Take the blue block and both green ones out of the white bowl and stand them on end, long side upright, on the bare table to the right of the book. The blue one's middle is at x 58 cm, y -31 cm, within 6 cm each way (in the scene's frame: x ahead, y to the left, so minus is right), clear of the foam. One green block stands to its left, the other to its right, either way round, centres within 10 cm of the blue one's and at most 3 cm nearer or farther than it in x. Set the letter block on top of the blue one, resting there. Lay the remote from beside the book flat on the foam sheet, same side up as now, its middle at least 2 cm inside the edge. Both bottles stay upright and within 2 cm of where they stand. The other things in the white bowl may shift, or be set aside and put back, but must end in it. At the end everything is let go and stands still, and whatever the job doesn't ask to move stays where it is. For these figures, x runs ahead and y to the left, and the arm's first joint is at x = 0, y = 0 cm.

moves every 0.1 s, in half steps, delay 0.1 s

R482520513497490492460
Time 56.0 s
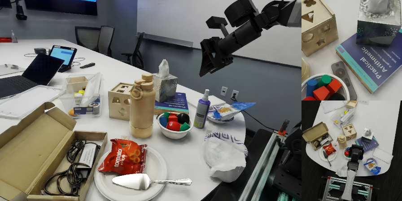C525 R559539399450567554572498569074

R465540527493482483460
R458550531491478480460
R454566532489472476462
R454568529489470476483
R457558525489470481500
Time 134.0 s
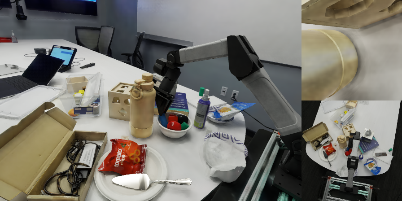C525 R520588402458587473541545579025

R507440493492500491490
R517464483488500489490
R519490485488500489490
R520518486486500487490
R516528489488500489490
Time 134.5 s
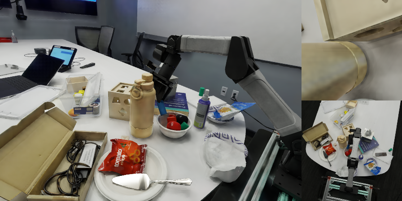C525 R518575403456586475541544580025

R508526494492500491490
R503518498494500495490
R500508500
R499498503
R497494502
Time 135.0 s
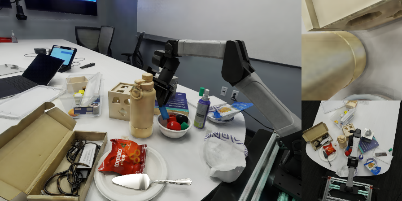C525 R520579402461587470543546578025

R497494502
R497494502
R498496501
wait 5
R522464531513508505490
R545430561523516508490
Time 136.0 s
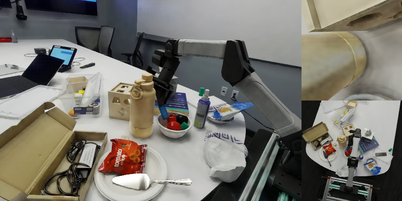C525 R520579402461587470543546578025

R557420579528522510490
R558416591534524511490
R553432587535522508490
R536462560526516502490
R534488559522516497490
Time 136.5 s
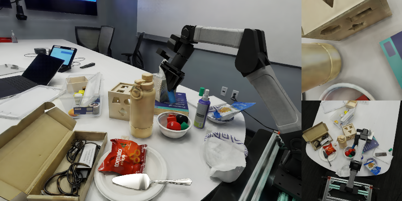C525 R530566416452587489551537577025

R537500564522518497490
R545500579525522497490
R543492573523520499490
R543488580526522502490
R542490578527524501490
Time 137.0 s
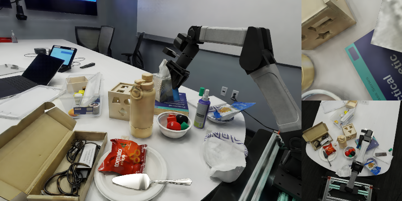C525 R538567429453588504560528575025

R544496581527526501490
R533496569524522500490
R538498573524522500490
R545498576526524499490
R551498581529526500490
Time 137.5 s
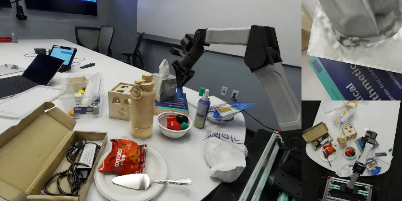C525 R545570441456588519569520570025

R545492569524524500490
R547490572527524501490
R547490575527526501490
R555494579530528501490
R545492569527524501490
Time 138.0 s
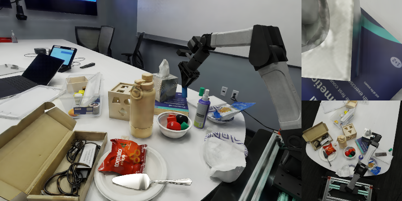C525 R555574453460585534578512562025

R551492570527526501490
R553490573529526500490
R557490579532528500490
R550486565527524501490
R554486567527526501490
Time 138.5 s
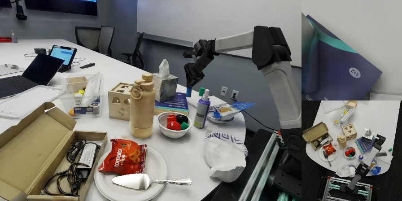C525 R564577463466581548585505553025

R556490571527528501490
R561494577529530500490
R552498564524526500490
R554508565523526499490
R557520565523528499490
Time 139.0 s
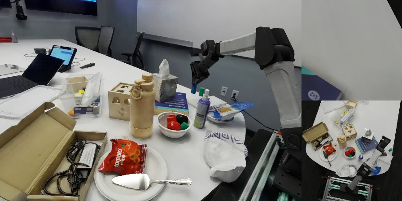C525 R575575476474572565592498539025

R561530567520528498490
R555536559516526499490
R543552548511520498490
R527556539506516498490
R516552533506512498490
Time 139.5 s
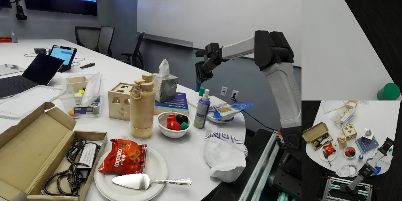C525 R583578485483565574596494528025

R510546529504510499490
R509534528507508500490
R507522527508508502490
R507516527508508502490
R508516526507508500490
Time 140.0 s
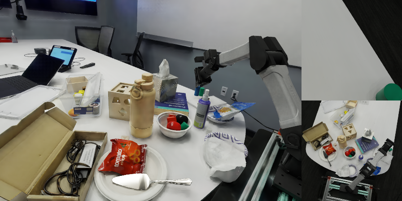C525 R584586488485565575596493526025

R511520526506508501490
R513522525506508501490
R512518521504508499490
R510512515504508499490
R509508513504506499490
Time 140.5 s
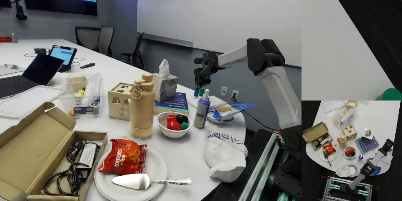C525 R585588490485564576597493525025

R506506513506506501490
R505506511503506501490
R507508510503506501490
R506510508
R505508504
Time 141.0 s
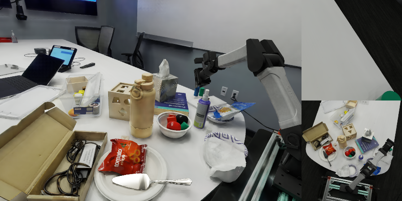C525 R585588491487563577597493523025

R504504502
hold
hold
hold
hold
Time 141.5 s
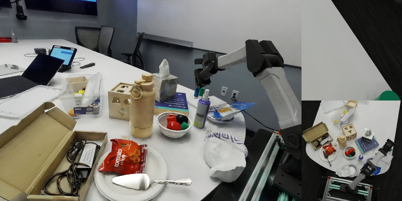C525 R585589492488562577597492521025

hold
R500506500
R500512500
R500512500
R499518498
R499526496
R501524494
R500528493
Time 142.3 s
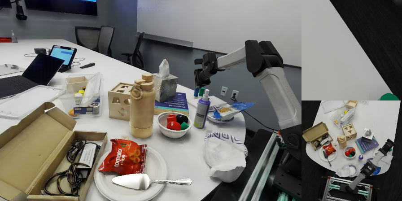C525 R585589493488561578597492521025

R502534492
R502534489
R501540487494500499490
R503542486493500497490
R503538486493500497490
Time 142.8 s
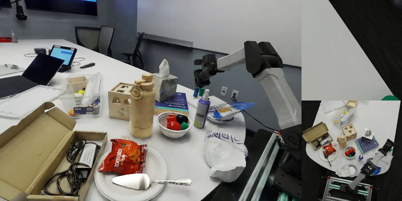C525 R585590494487560579597492521025

R503540486493500497490
R503540486494498499490
R500500500500500500490
R500500500
hold
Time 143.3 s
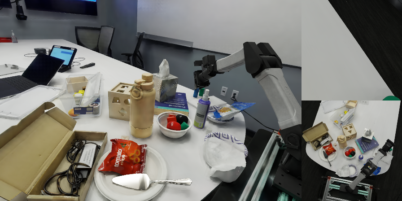C525 R585592494488559580597492521025

hold
R501506494
R501508494
R501508494
R501508494497500499520
